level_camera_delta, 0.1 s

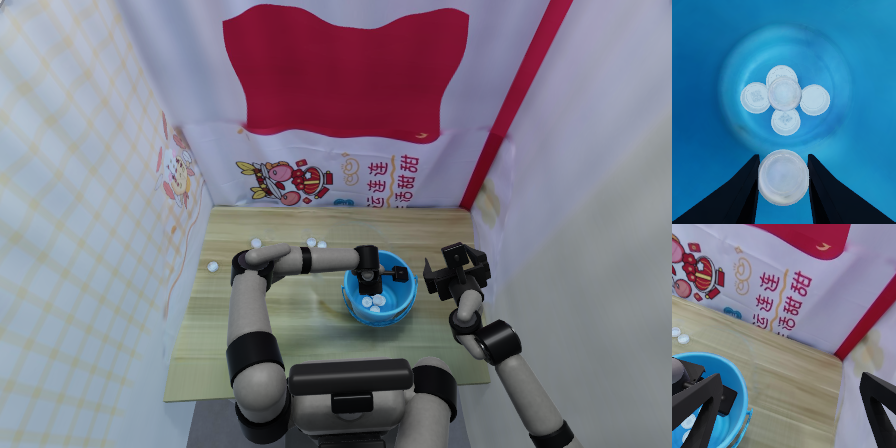R 249 750 399, -11 35 93, 93 -29 22, 89. L 103 1066 454, 13 99 -1, 1 -1 -100, 31. Camera 1179, 0 84 54, 100 1 0

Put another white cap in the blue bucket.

L504526497501501500489
